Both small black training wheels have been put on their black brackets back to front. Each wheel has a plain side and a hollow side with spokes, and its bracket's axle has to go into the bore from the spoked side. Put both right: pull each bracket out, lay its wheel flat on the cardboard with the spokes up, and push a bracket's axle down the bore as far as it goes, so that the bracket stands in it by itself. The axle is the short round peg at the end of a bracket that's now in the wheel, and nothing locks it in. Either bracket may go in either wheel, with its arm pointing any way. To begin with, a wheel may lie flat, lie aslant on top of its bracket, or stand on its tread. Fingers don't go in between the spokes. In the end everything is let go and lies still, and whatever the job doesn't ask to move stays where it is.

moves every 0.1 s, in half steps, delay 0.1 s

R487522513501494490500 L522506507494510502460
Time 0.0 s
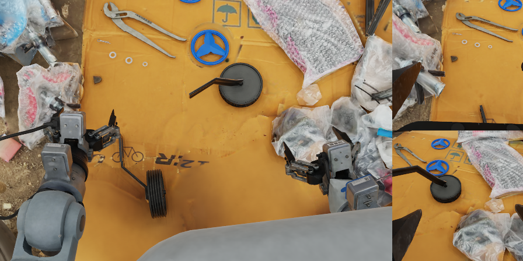C575 R554738319478556579596500527102e598665175 L442738333503557582600499497101e432684181

R472546528503490478500 L545514515490520503460
R468550530503488478500 L547510521492520503460
R464552528501488480500 L547512519490520503461
R464556530502488476500 L551514519490524503473e450506559
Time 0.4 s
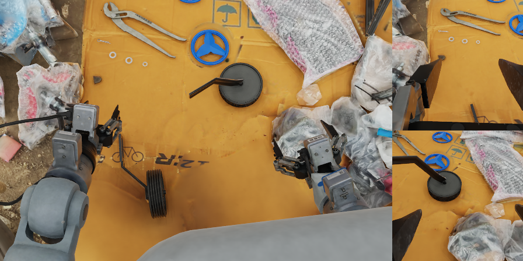C575 R550745324480558579594487533102e598672181 L451741335511562577599500486056e427686187

R464550528501488480500 L547510521492522503485e448502559
R462550526501488480500e501540554 L547512517490522505500
R462554530502488476500e498542560 L555512518490524503500
R462552526501486478500 L547508521492522501500
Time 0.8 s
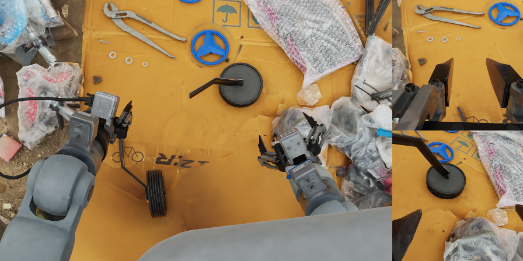C575 R542756330484560579586469541102e599680193 L463743340523569569595501468035e417686200

R479528515507468458500 L549512521492524503500e447490581
R494510504512450437500 L559514524490530503500e417470611
R496502500509464454500 L541510519494522504500
R492502497509464454500 L537512520496522504500
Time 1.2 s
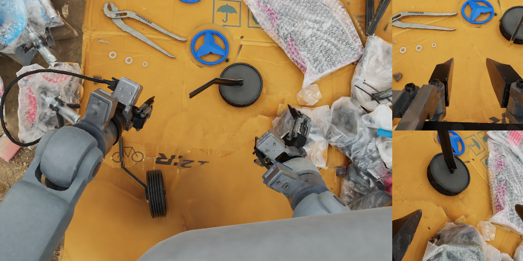C575 R539759332485560579559442556102e606682204 L473745344533572561588500453035e408684217

R494502496512450437500e552488557 L557518518492528501500
R498500500507464456500e530492534 L537512518494520502500e467474582
R494502498507464456500 L537512520494522502500e477476581
R496500500512450437500 L553520519492528501500
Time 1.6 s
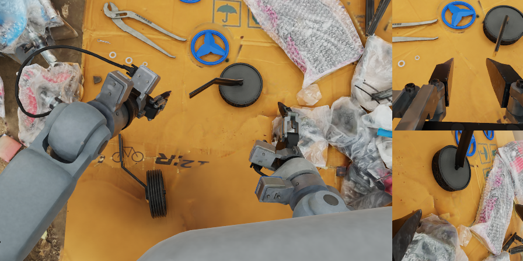C575 R538760331485561578515423562102e614680213 L484748346543575550579496439035e404681231

R496500502509464454500e524492536 L539512520496520502500
R492500499509464456500e514494525 L541514521496520500500
R498504494510452439500 L553524519494528498500e507478587
R502500500509464454500 L541514521496520500500e501476572
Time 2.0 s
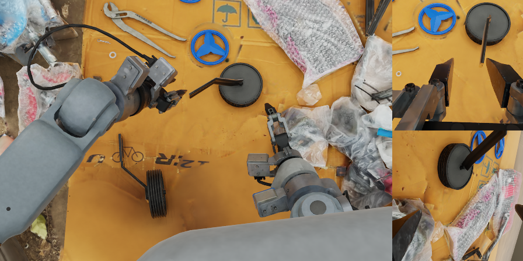C575 R537761331485561578463424553102e619679222 L496751350552576538566492426035e405679245

R496498502509466460500e507496514 L527520518498518502500
R496502496509462452500e500500502 L537526512496522498500
R504504496507468454500 L539524515496522498500
R498502498504480476500 L517516513498510500500
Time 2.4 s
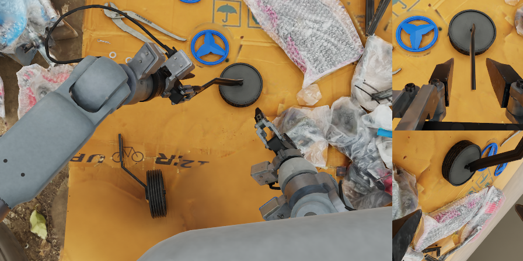C575 R537761330485560578434435537102e622677227 L503755352557576530556490418035e407676256

R498500500503482480500e498500494 L511516511498508500500
R500500500506480476500e497502490 L516518505498512498500e510486537
R504500498503484478500 L515516509498510498500e510484539
R502500498503486480500 L510516507498508500500
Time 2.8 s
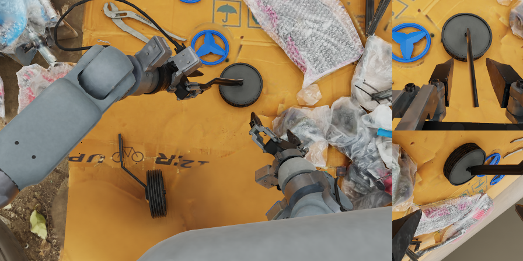C575 R537762330484561578418448523102e623677228 L507758354561576524549488414035e410675263

R500500500503488484500 L510514505498508500500
R498502500503488486500 L510512505500508500500
R500500500503488484500 L508510506500506500500
R502502498503488484500 L510510503498506500500
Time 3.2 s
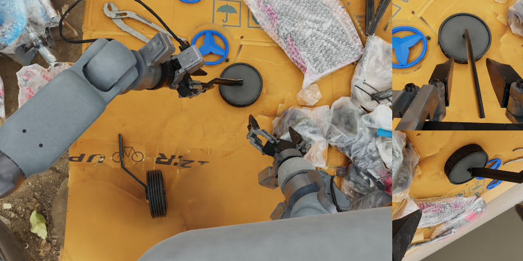C575 R536762330484560578411458515102e623676230 L509760355562576520544487411035e413674267

R500502498503492490500 L508508503
L504504504
hold
hold
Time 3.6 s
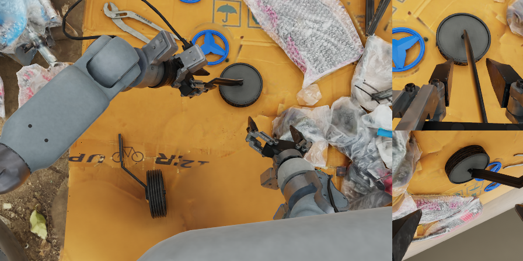C575 R536762330484560578409461511102e624676231 L510761355562576519543487411035e415674269

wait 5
L512514503
L524528506502500500500
L526532504
L516528503
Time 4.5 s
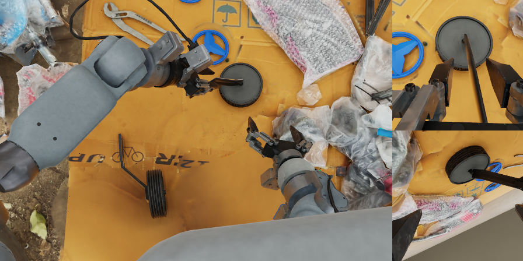C575 R536762330484560578408461511102e624676231 L515764356563575519542488410035e418675270

L508522503
L508516503
L508514503
L508514501
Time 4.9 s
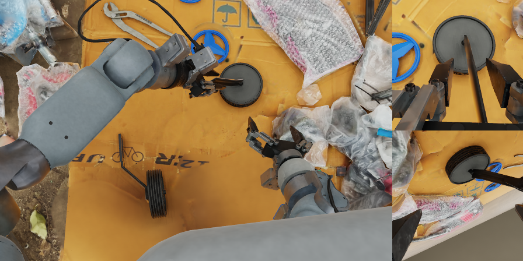C575 R536762330484560578408461511102e624676231 L517768357563575519543488410035e421676272

L506516502
L506516502
L506514500
L504508500
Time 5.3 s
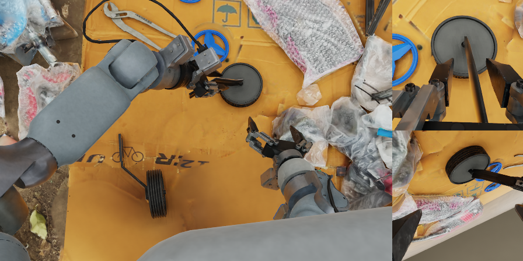C575 R536762330484560578408461511102e624676231 L518770358563575519543488410035e424677272

L500504500
hold
hold
L498502498500500502465
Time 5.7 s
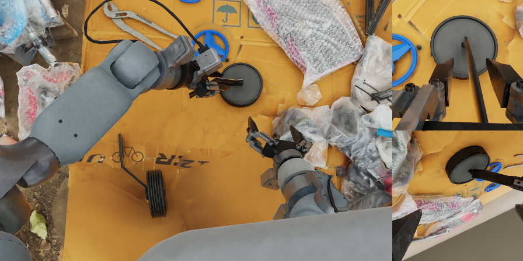C575 R536762330484560578408461511102e624676231 L519770358563576519543488410035e424677272

L498502498500500502465
L500500498500500500476
L500500498500502500495
L500500500500502500495
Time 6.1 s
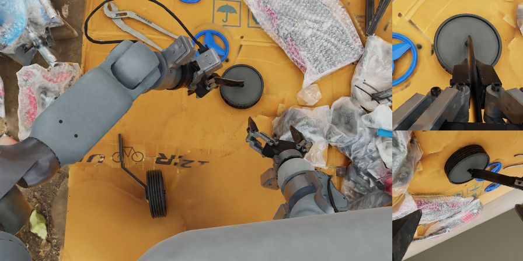C575 R536762330484560578408461511102e623676232 L518771357562576519542488410006e424677272

L500500500500500500495
R487522515501494488500
R474544530499488478500
R470546534499488480500
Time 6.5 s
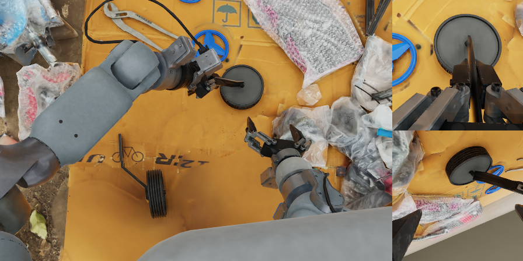C575 R534767332486562577405469507102e620679234 L518771357562576519542488410006e424677272

R474546536501488478500 L500490500
R472552536502488476500 L498480500
R470548534501488480500 L500478502
R479548541501488478500 L500470504
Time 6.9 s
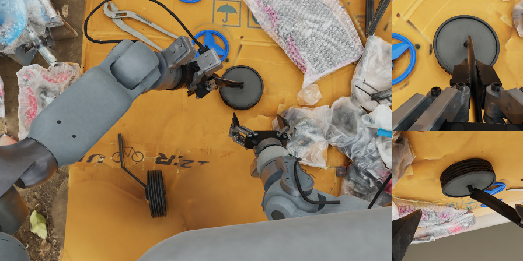C575 R529776339488563577401484498102e611686241 L518769357562576519542488410006e423677272

R485552547500486476500 L500462502
R485544545499488478500 L500462504
R492522526501494488500 L487452513
R496508506 L475440522
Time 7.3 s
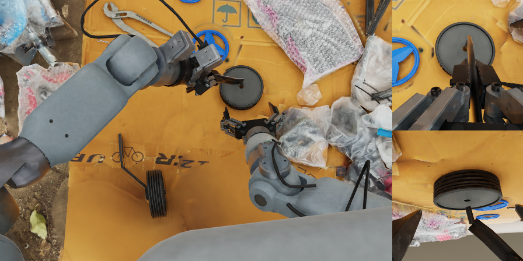C575 R527784347492564576400498490102e605689248 L517762357562576518542487410006e420675272

L476450525
R496500498 L472464532
R494500500 L464478530
R494500500 L453482539
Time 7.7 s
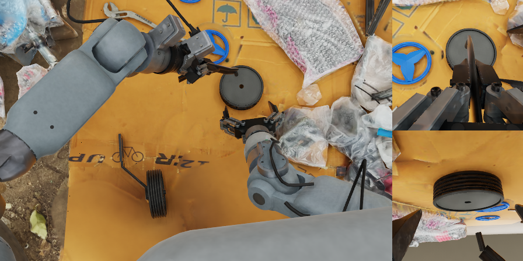C575 R527785346492564576400499490102e604689248 L512755362562576518542488410006e416671274

L470490526e489478513
L481490519e491480513
L479492517
L475492518
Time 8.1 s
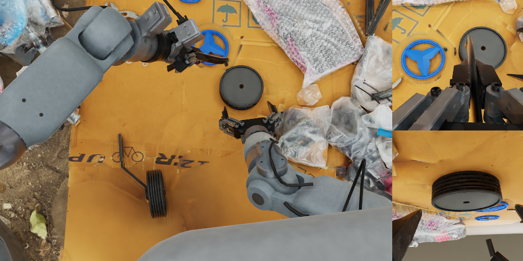C575 R527785346492564576400499490102e604689248 L507753366562576519542488410006e414668276

L479492517
L483494513
L485494513
L485494511
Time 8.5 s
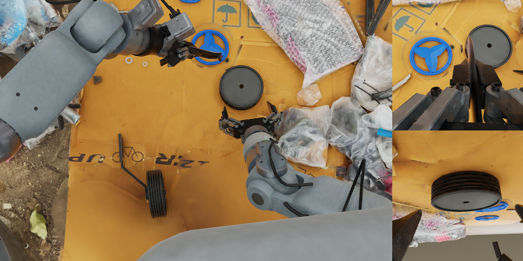C575 R527785346492564576400499490102e604689248 L504752368562576519542488410006e414666277

L485494511
L487494511
L492496507
L496498504
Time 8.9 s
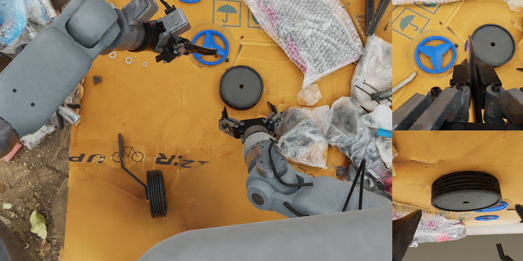C575 R527785346492564576400499490102e604690248 L502751370562576519542488410006e414665278

hold
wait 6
R499518512
R498532524
R500536526498500500500
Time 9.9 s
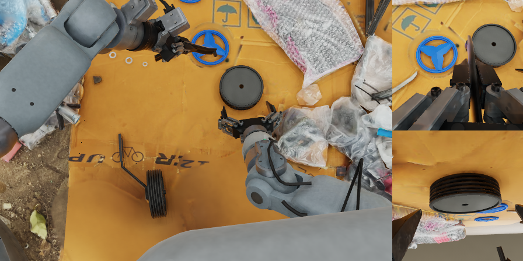C575 R526787348491564576401498490102e602690249 L501751370562576519542488410006e414665278

R503530522
R503516514
R501510516
R499508518
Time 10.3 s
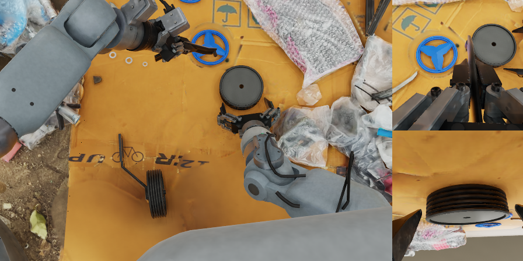C575 R526792351491565576401498490102e599691252 L501751370562576519542488410006e414665278

R501506520
R503504514
R501502514
R499500516
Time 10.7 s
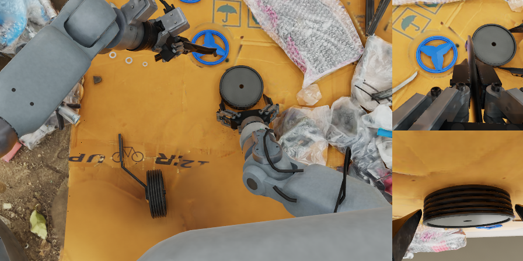C575 R526793354491565575401498490102e597692253 L501751370562576519542488410006e414665278

R501498520
R501498516
R501498508
hold
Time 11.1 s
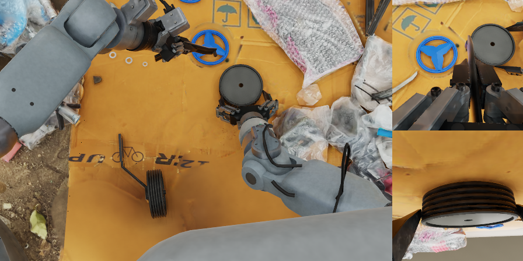C575 R526793356491565576401498490102e596692254 L501751370562576519542488410006e414665278

hold
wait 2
R502498502500502500486
R502500502500502500486
R500500502500500500487
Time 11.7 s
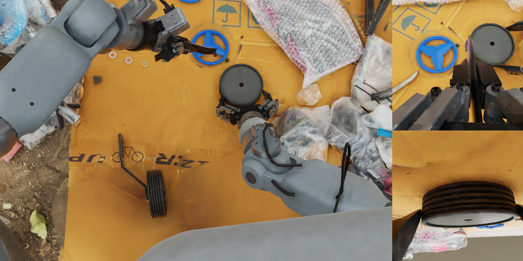C575 R526793356492565576400498491102e597692254 L501751370562576519542488410006e414665278

R498500500500500500487
R500500500500500500487
R500476500
R500452500
R482428495499488512490
R467418484495474522490
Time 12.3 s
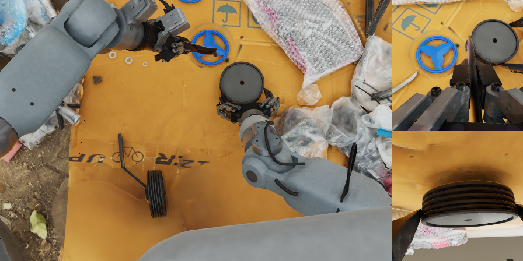C575 R524786356487566574401495487101e601689254 L501751370562576519542488410006e414665278

R456438473494472524490
R442456468497474522490
R446476469497480516490
R450488465497482516490
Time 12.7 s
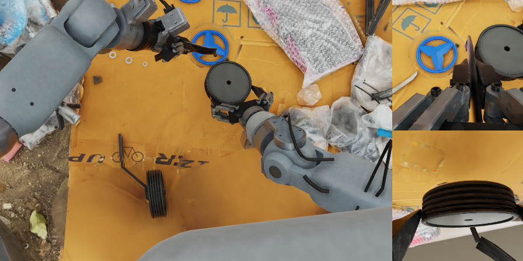C575 R514776350465564568406480470101e610684254 L501751370562576519542488410006e414665278

R442494460495478518490
R452498465495480516490
R454500467495480516490
R446500465495478518490
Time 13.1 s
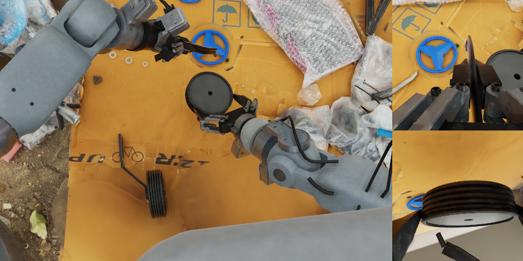C575 R502774342447561559415468458101e612683254 L501751370562576519542488410006e414665278

R454502469497482514490
R454502469497482514490
R442500462495478518490
R450500469495480516490
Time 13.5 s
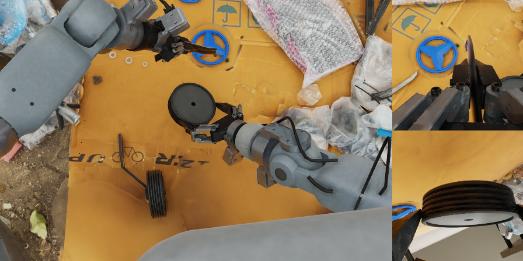C575 R491774334432555548427457447101e611683256 L501751370562576519542488410006e414665278

R457498475497484514490
R461496478497486512490
R463496476497486510490
R469496480497488510490
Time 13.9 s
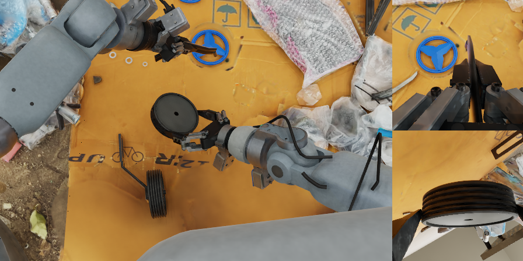C575 R483772329423550539437449441101e609684258 L501751370562576519542488410006e414665278

R477498485497490508490
R488500493467516518490
R496500498434538530490
R498500498424546535490
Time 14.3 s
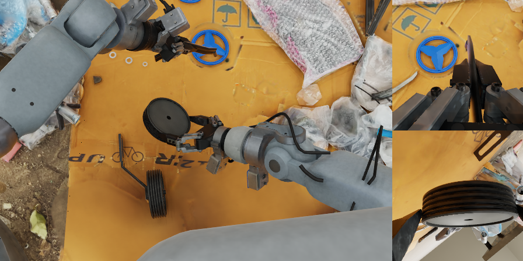C575 R480771327420548535441428462101e606686256 L501751370562576519542488410006e414665278

R502500502424546535490
R502500502424546533490
R502500504424548533490
R500498502422548535490
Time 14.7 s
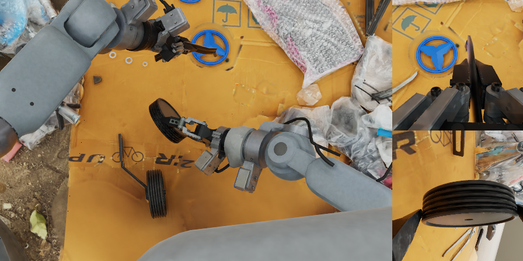C575 R479770328420548535460413528101e602690247 L501751370562576519542488410006e414665278

R500498500422546535490
R502498502424546535490
R502500502424548535490
R504502500424548533490
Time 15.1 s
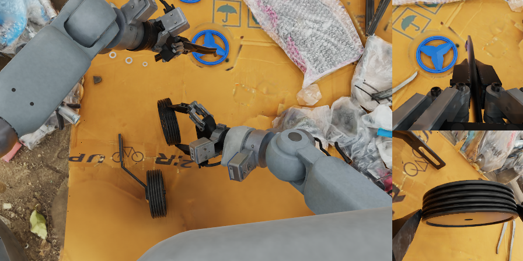C575 R479769330419547535500440580101e595694239 L501751370562576519542488410006e414665278

R504502500424546533490
R502498502424546535490
R500498502424546535490
R504508500456526525490
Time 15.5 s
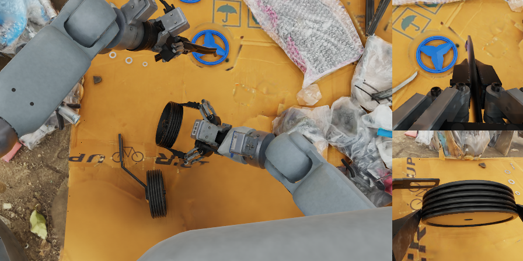C575 R480770331419547535539497592101e588697232 L501751370562576519542488410006e414665278

R506514498491508513490e506498506
R510520497501502508490e517496515
R506518494504498506490
R504518496504498506490
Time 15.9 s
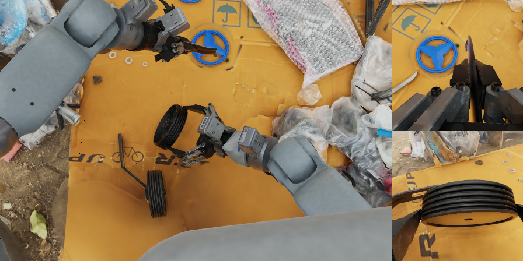C575 R482772331417541537542503591101e586697232 L501751370562576519542488410006e414665278

R504516496503500508490
R500510496
R498506496e509498511
Re511498511
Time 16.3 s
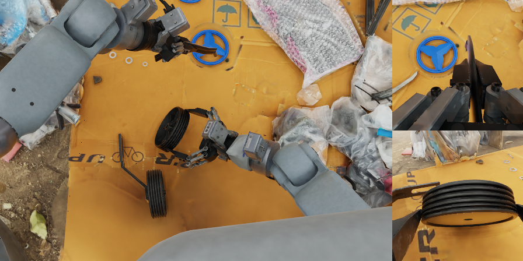C575 R482774330416538538542503591101e586697233 L501751370562576519542488410006e414665278

hold
hold
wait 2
R519508491
R535516482502498502490
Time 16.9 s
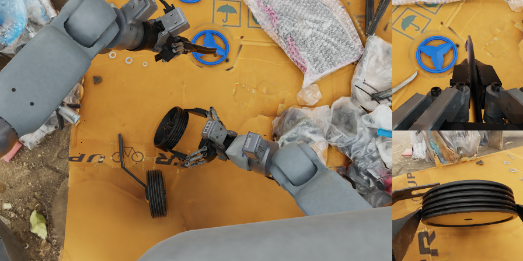C575 R483774330415537538542502591101e588697234 L501751370562576519542488410006e414665278

R541526479
R537528482
R533530486
R535536484e516494505
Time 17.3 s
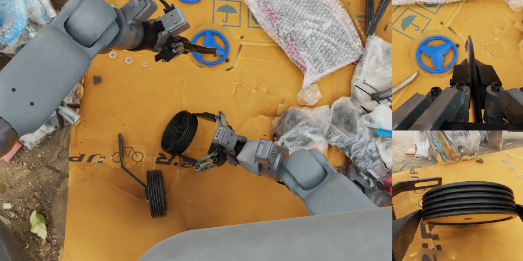C575 R488776327414534537540502592101e590696233 L501751370562576519542488410006e414665278

R535544484496500496490e513496509
R533548484496500494490
R523540487494500494490
R515532487
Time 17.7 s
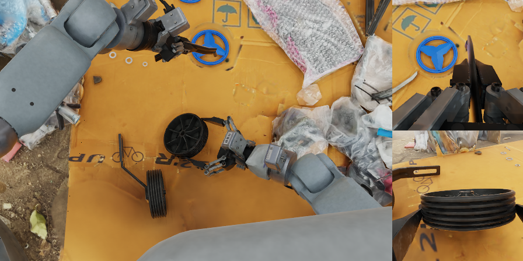C575 R493782326414536537541502591100e591696235 L501751370562576519542488410006e414665278

R511528491
R511530491
R506522492
R504518492
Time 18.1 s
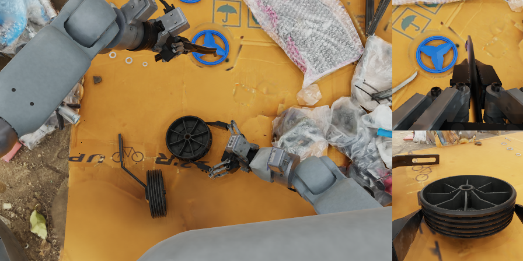C575 R495786325415537537541502591099e590696236 L501751370562576519542488410006e414665278

R503518492
R503522492
R502522494
R502518494
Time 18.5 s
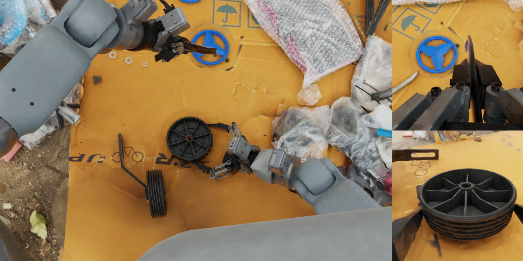C575 R496788325415537537541502591098e590696236 L501751370562576519542488410006e414665278

R500512494
R498508494
R498506494e506498506
R498506494e506498506
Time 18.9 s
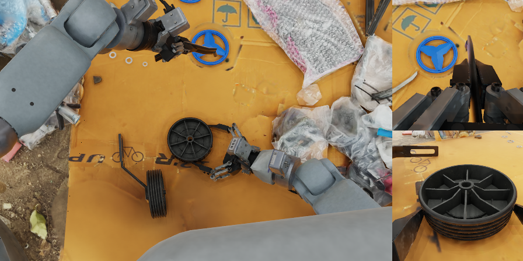C575 R495789324415537537541503591098e589697237 L501751370562576519542488410006e414665278

R502504496
R504502500
hold
hold
hold
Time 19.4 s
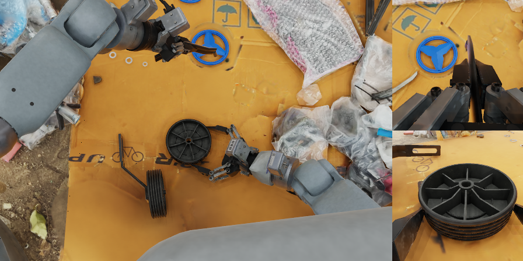C575 R495790324415537536540503592098e589696238 L501751370562576519542488410006e414665278

hold
hold
hold
R500500502500500500514
R500500502500500500505
